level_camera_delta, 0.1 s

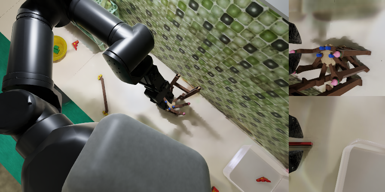R 348 783 -359, 13 96 23, 87 0 -50, 22. L 105 652 66, 42 86 -30, 56 1 83, 15. Camera 851, 0 99 15, 100 0 0

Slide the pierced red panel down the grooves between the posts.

R501521503500500500499 L500500500500500500499
